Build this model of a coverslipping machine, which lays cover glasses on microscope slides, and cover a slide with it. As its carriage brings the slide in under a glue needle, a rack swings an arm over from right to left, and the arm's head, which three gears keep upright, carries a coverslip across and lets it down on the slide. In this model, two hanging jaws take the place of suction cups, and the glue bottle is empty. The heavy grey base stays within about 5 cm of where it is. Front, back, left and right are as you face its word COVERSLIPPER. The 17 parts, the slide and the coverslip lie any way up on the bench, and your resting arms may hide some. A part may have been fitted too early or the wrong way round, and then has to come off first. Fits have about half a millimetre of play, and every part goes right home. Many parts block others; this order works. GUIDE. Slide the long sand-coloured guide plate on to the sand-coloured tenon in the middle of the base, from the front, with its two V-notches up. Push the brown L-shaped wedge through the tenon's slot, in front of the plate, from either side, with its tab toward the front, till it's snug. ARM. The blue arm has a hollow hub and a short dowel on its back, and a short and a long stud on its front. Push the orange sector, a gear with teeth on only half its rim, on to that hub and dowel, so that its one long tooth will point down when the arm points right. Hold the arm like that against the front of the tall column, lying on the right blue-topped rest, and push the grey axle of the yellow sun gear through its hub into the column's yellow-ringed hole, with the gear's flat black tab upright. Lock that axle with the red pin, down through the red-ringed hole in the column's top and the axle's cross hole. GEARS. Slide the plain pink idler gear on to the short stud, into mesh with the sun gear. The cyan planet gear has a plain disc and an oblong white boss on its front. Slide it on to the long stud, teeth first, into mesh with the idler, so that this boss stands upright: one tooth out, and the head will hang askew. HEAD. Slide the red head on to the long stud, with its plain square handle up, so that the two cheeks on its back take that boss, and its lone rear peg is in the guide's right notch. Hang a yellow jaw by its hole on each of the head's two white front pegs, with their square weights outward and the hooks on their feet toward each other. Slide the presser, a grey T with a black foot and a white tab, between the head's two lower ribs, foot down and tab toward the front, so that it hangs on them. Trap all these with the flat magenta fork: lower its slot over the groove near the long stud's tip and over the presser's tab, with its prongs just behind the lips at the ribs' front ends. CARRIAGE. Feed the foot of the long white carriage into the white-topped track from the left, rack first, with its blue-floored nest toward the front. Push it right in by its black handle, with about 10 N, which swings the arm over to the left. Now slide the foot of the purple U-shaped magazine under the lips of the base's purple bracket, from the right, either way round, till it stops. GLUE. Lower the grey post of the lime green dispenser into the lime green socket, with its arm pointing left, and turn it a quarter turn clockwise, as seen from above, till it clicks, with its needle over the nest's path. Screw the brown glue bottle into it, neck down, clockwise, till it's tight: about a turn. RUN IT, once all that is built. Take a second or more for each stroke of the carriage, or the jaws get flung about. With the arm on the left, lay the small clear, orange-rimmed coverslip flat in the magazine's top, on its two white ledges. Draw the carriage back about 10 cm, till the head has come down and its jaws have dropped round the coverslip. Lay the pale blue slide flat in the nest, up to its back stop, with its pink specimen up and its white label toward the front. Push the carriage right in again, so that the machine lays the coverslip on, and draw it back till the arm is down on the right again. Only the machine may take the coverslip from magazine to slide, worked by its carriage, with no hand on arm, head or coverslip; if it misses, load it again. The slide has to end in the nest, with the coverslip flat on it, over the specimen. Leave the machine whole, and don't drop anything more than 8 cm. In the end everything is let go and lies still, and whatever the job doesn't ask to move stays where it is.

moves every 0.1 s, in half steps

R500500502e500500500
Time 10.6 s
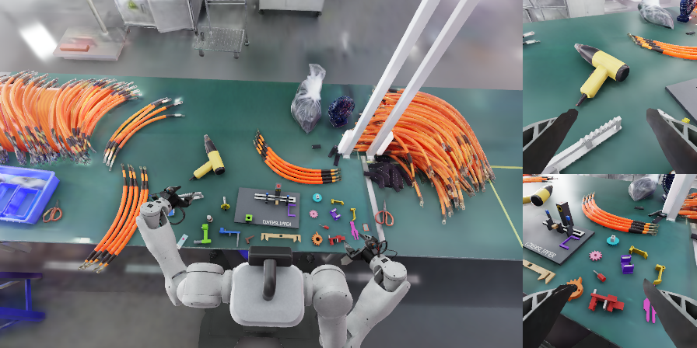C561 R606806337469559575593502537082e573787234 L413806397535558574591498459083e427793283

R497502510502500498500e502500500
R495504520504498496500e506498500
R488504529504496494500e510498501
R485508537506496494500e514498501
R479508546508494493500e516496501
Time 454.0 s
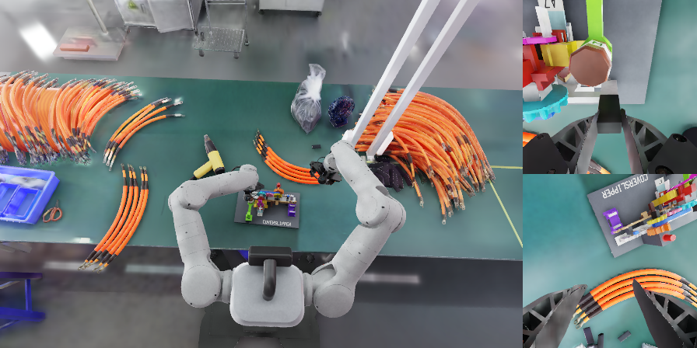C561 R570788398487599508414484549058e590688322 L490826406502596526401499510025e439718346

R477582463496480470500e486518523 L506500498
R465594458500472466500e482522529 L506500498
R451596457505466464500e478526532 L506500498
R431590457510458467500e474532534 L506500498
R407580456516452475500e474534534 L506500498
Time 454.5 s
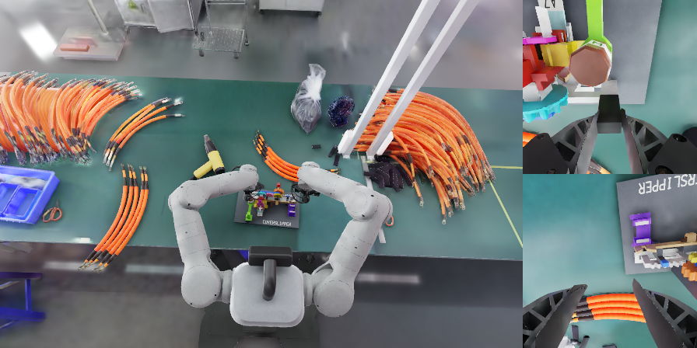C561 R559810390516597518403512522058e585695330 L490826406502596526401499510025e439718346

R383566456525450484500e474538534 L506500498
R358550452528448496500e474538532 L506500498
R342532443526448506500e476540530 L506500498
R339514435525452516500e478538526 L506500498
R347500428522460523500e479534521 L506500498
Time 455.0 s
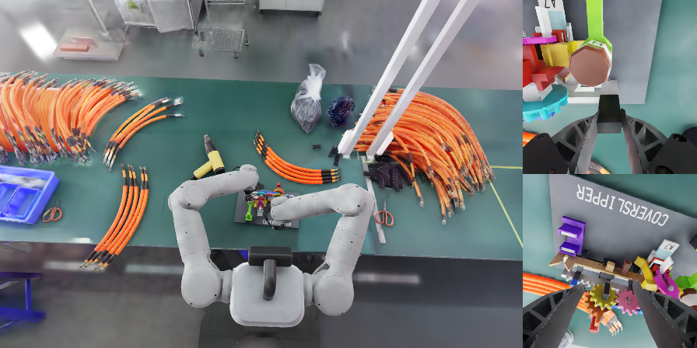C561 R522817380499588548402509482058e579703337 L490826406502596526401499510025e439718346

R369488431518468523500e481528517 L506500498
R398486439512476521500e487522513 L506500498
R441490460505486514500e492514507 L506500498
R479498481502494504500e496506502 L506500498
R494500494 L506500498
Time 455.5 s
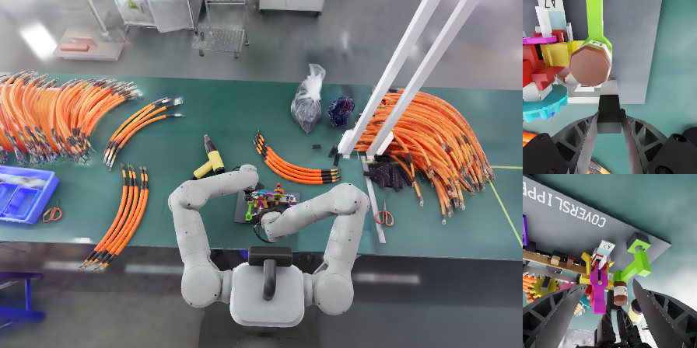C561 R505815370481582554405500468058e576708339 L490826406502596526401499510025e439718346

R498502496 L506500498
L506500498
L506500498
L506500498
L506500498
L506500498
L506500498
R500536502e493526511 L506500498
R500604502e472576526 L506500498
R504624496e468588526 L506500498
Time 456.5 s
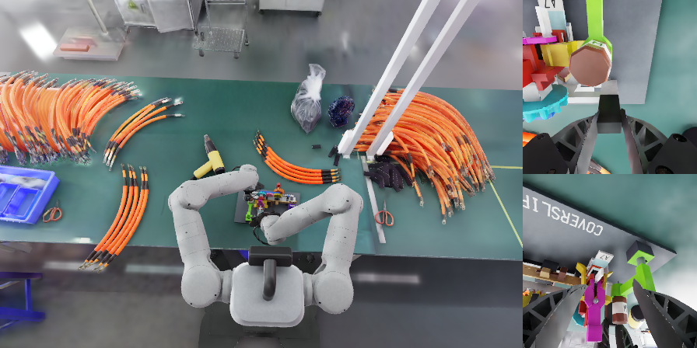C561 R504827370480581555406500467058e573715342 L490826406502596526401499510025e439718346

R505572492e483550511 L506500498
R502518500 L506500498
L506500498
L506500498
L506500498
L506500498
L506500498
L506500498
L506500498
R500500500500500500460 L506500498
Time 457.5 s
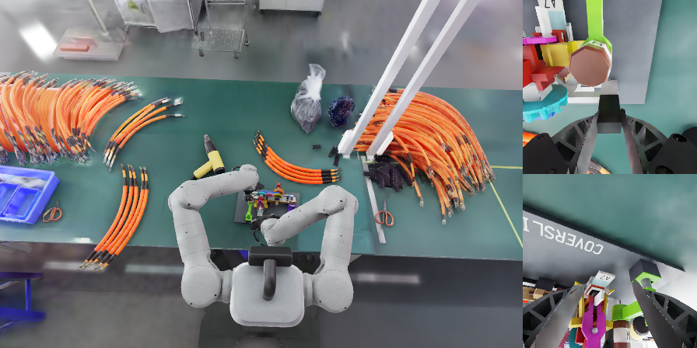C561 R504832370481582554405500467051e571721343 L490826406502596526401499510025e439718346

R500500500500500500460 L506500498
R498510504500500500460 L506500498
R496522506500500500476 L506500498
R496526506498500500492 L506500498
R496526506 L506500498
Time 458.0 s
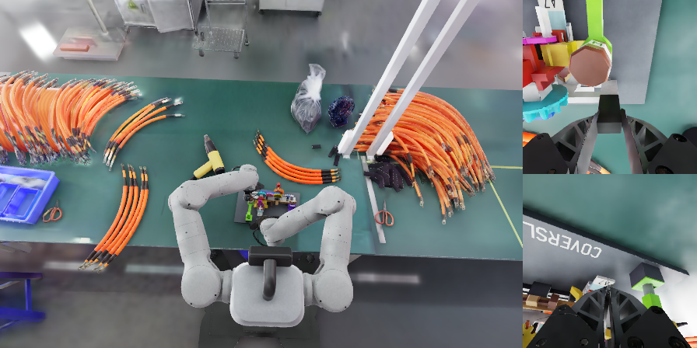C561 R504836371481582554405499467000e570724344 L490826406502596526401499510025e439718346

R496528506 L506500498
R494528504 L506500498
R498516506 L506500498
R501504508 L506500498
R501500508 L506500498
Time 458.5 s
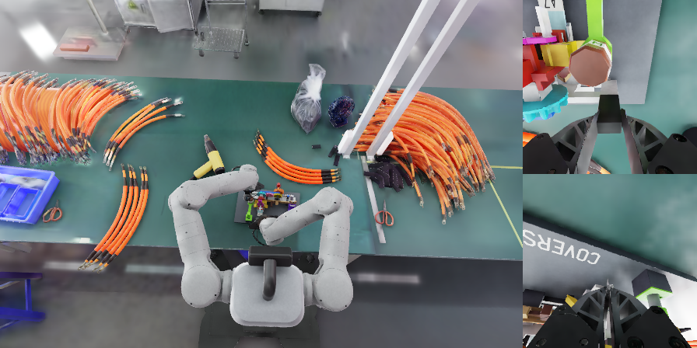C561 R503840373481582553406499467000e569727344 L490826406502596526401499510025e439718346

R503500508 L506500498
R502500506 L506500498
R502500506 L506500498
R502500506 L506500498
R502500506 L506500498
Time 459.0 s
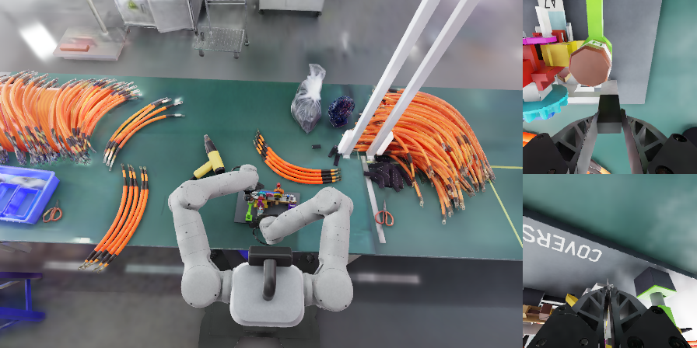C561 R503840374481582553406499467000e569727344 L490826406502596526401499510025e439718346

R502500504 L506500498
L506500498
R501500492 L506500498
R501500484 L506500498
R503484480 L506500498
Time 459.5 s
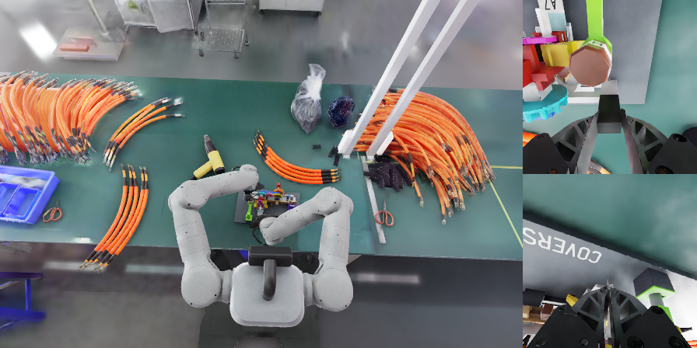C561 R503840373481582553405499467000e569726344 L490826406502596526401499510025e439718346

R505470482 L506500498
R507460487 L506500498
R507458485 L506500498
R505458488502500500529 L506500498
R503456490502500500529 L506500498
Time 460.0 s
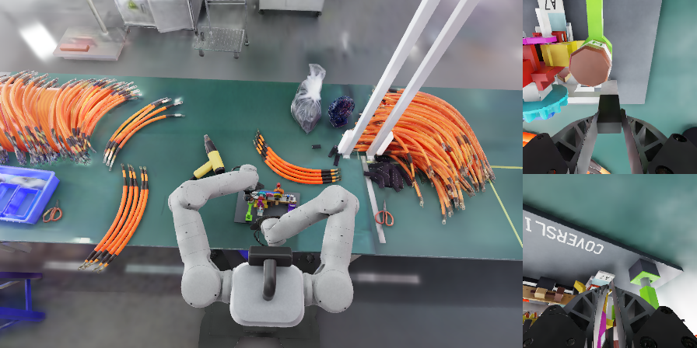C561 R505831369481582554406500467018e572720343 L490826406502596526401499510025e439718346

R503456492500500502540 L506500498
R503456492500500502533 L506500498
R502472494500500500520 L506500498
R500490496500500500506 L506500498
L506500498
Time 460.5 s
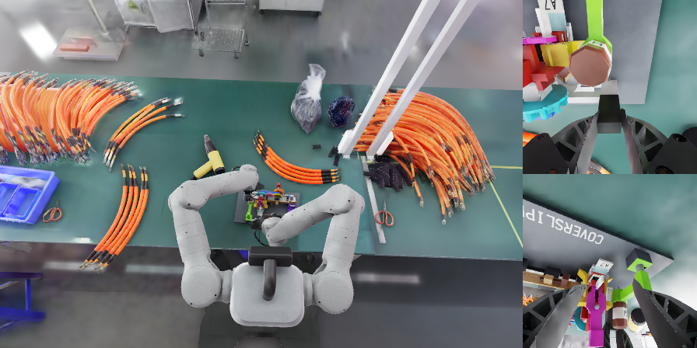C561 R505824368480582554406499467059e575715341 L490826406502596526401499510025e439718346

L506500498
L506500498
L506500498
L506500498
L506500498
L498500500
L490500501
L482500501
L476500504
L476500506
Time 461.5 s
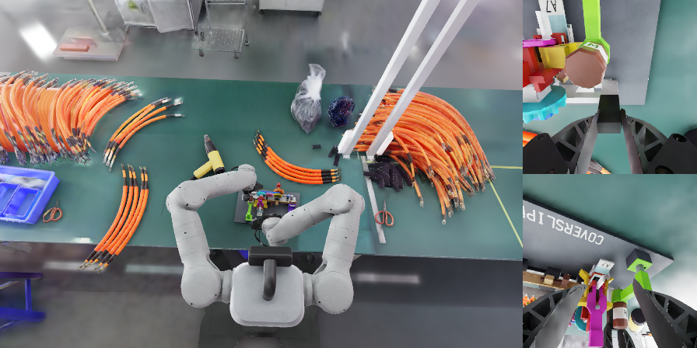C561 R505824367480582554405499467059e575715341 L489825406504597526401502511025e437718345

L474500506
L468500506
L464500506
L464500506
L466500506
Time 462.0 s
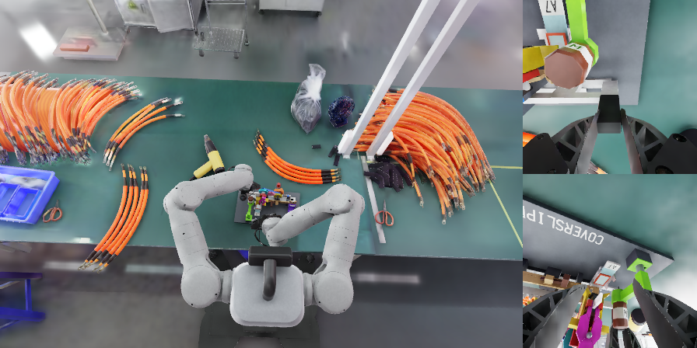C561 R505824367480582554405499467059e575715341 L486825406505597526401502511025e435718344

L466500506
L466500506
L466500506
L466500506
L466500504
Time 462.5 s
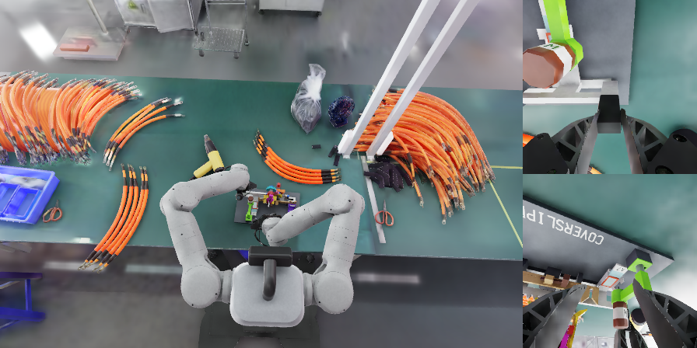C561 R505824367480582554405499467059e575715341 L481825407504597526401501511025e432718343

L468500504
L470500504
L470502504
L470502504
L470500504
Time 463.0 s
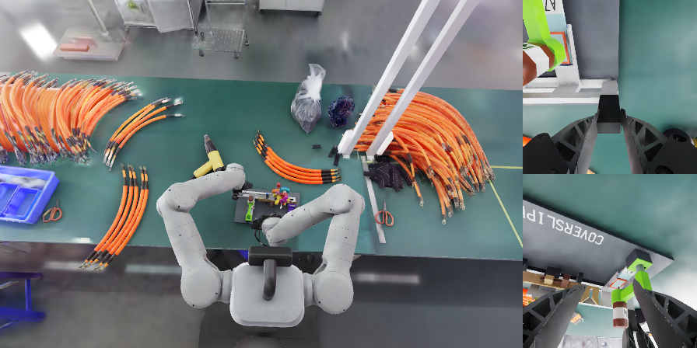C561 R505824367480582554405499467059e575715341 L476826407504596526401501511025e430717342

L472500504
L474500504
L474500502
L472500504
L474500504
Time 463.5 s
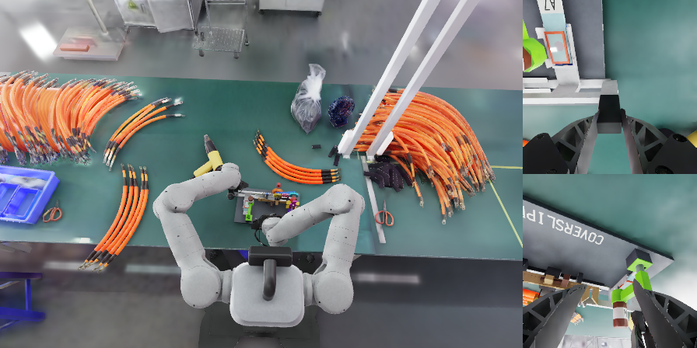C561 R505824367480582554405499467059e575715341 L471826408503597526401500511025e427717341

L484500503
L484498501
L484498501
L482500501
L484500501
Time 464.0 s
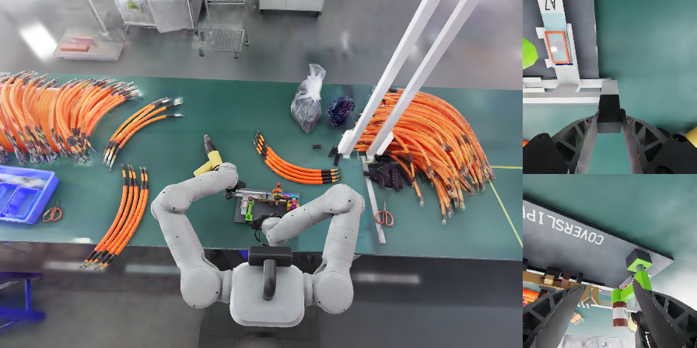C561 R505824367480582554405499467059e575715341 L468826408504596526401501511025e426717340

L480500503
L478500504
L482500503
L486500503
L488500501
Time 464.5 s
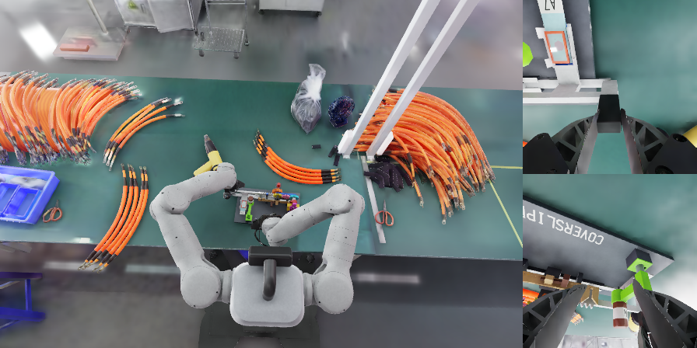C561 R505824367480582554405499467059e575715341 L467826408504597526401501511025e425717340

L488500501
L492500501
hold
hold
hold
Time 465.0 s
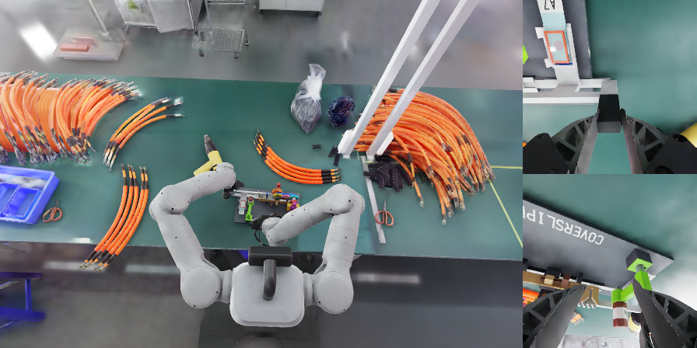C561 R505824367480582554405499467059e575715341 L465826409503596526401500511025e425717340

hold
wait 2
L502500500500500500523
L502500500500500500523
L504500500500500500512
hold
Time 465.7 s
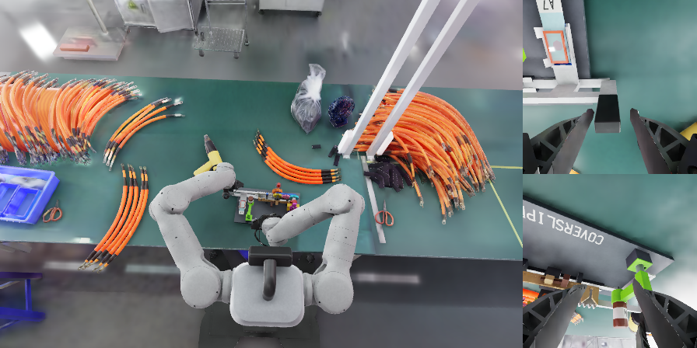C561 R505824367480582554405499467059e575715341 L465826409502597526401500510047e424716339

L504484496
L501470492
L501460492
L501458492
L502460496500500498505
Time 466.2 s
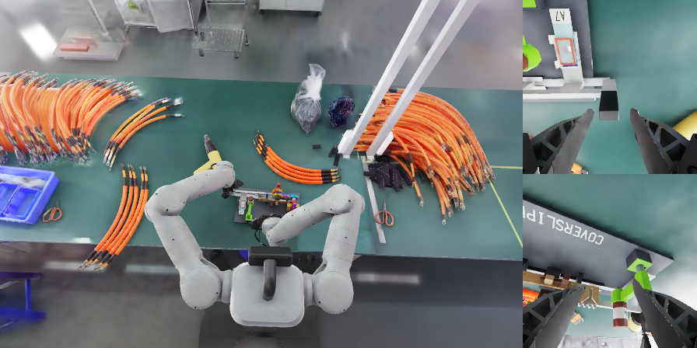C561 R505824367480582554405499467059e575715341 L465818406502597526401500511048e422712337

L502464498502500498505
L502466500502500498506
L504466498
L502464500500500500506
L502464498500500500505
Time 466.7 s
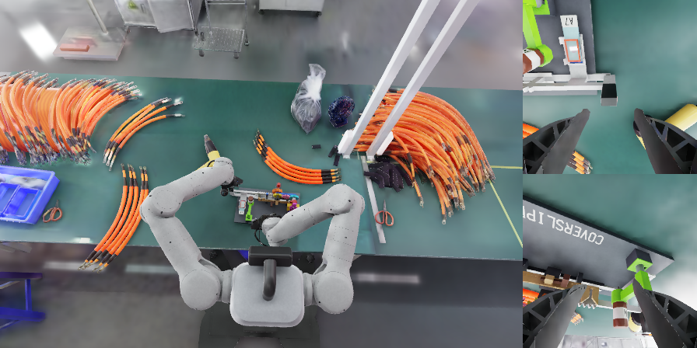C561 R505824367480582554405499467059e575715341 L465810405503597526401500511057e420709335

L502478500
L502492502
hold
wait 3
R539484543505510492500e514484493
R629440627513532479500e550452470
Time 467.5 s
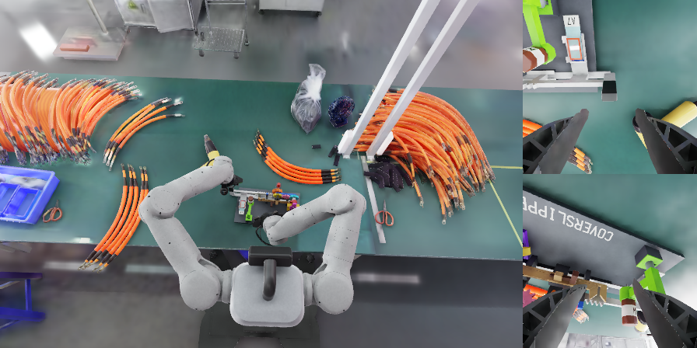C561 R512821374488582556404504473059e577713340 L465808406503597526401500510058e420707334

R697396677518548473500e577430451
R666398641517542481500e563442454
R574448561507518491500e526474476
R517488515
R502500502
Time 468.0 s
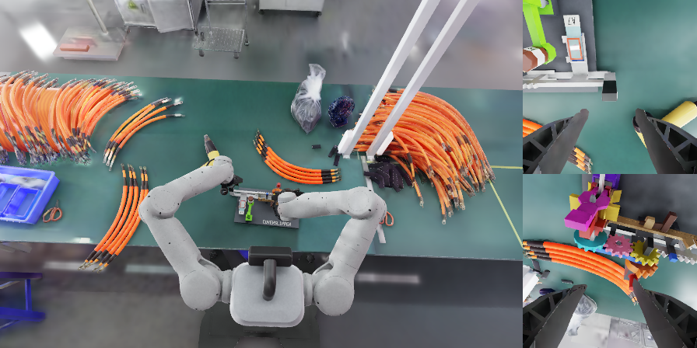C561 R538807395510577563401516495059e587703333 L465808406503597526401500510058e420707334

hold
hold
L498506498502502502500e498500500
L487526493506504506500e496504498
L479550481513508511500e492506497
L476568468517514513500e488510495
